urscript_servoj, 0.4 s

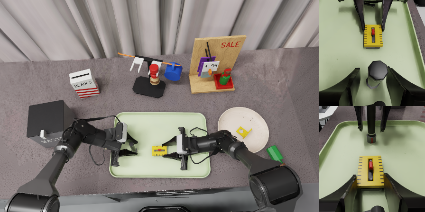R joints 17 98 -44 -94 -60 44, 253 -24 19, 1 90 -44, 100 -2 -1, 37. L joints -6 90 -56 -52 67 109, 259 99 41, -5 -71 -70, -100 5 3, 38. Camera 17 -8 848, 46 0 -89, -3 -100 -2
servoj([0.3022, 1.7187, -0.7600, -1.6471, -1.0556, 0.7665]) # right
rq_move(160) # right
servoj([-0.1074, 1.5778, -0.9808, -0.9027, 1.1689, 1.9058]) # left
rq_move(157) # left

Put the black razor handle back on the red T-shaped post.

rq_move(186) # right
servoj([-0.1152, 1.5720, -0.9788, -0.9041, 1.1648, 1.9182]) # left
rq_move(241) # left
